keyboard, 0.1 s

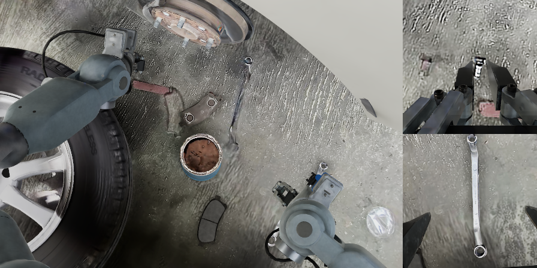R 224 1306 136, 14 96 24, 80 3 -60, 101. L -165 1379 503, 9 88 47, 99 -1 -17, 15. Camera 1434, 0 98 22, 100 0 0

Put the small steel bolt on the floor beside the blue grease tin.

R> x1 L> d9 r2 s15 x15
